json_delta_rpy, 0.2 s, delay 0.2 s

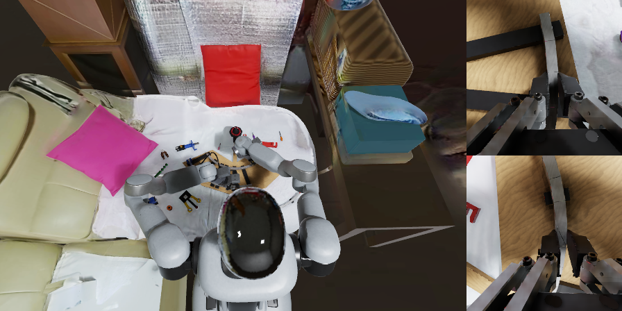R 576 -101 58, 11 -25 -96, -86 -51 4, 13. L 427 -3 58, 1 -57 -82, -100 -3 1, 13. Camera -80 34 1396, 47 -1 -88, -2 -100 -1

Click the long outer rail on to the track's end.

{"right": {"position": {"x": 0.4, "y": 0.7, "z": 1.0}, "grip": 0.26}, "left": {"grip": 0.00}}
